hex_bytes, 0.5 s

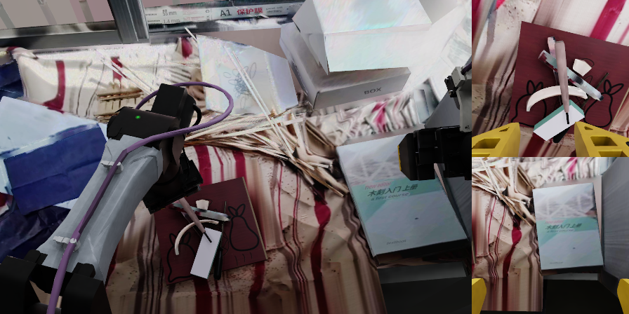R 291 543 303, -4 88 47, 100 -1 10, 93. L -111 720 318, -1 100 10, 89 -4 46, 35. Camera 864, 0 88 48, 100 0 0

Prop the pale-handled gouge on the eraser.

8008008008008008000007CD8B795C83E799768A05
